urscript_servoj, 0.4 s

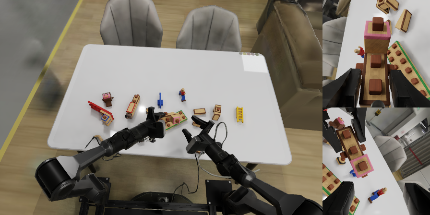R joints 40 62 -21 7 -31 -51, 258 -84 215, 78 60 -18, 52 -45 73, 56. L joints -42 81 -44 18 0 41, 292 35 184, 66 -57 -49, -63 -6 -77, 31. Camera -101 13 960, 51 4 -86, 7 -100 0
servoj([0.6917, 1.0787, -0.3640, 0.1296, -0.5413, -0.8917]) # right
rq_move(106) # right
servoj([-0.7258, 1.4174, -0.7641, 0.3173, 0.0022, 0.7098]) # left
rq_move(172) # left

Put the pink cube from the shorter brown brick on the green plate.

servoj([0.8103, 1.2519, -0.4658, 0.1434, -0.7341, -1.0453]) # right
servoj([-0.6770, 1.3239, -0.8380, 0.3596, 0.1832, 0.9176]) # left
rq_move(255) # left
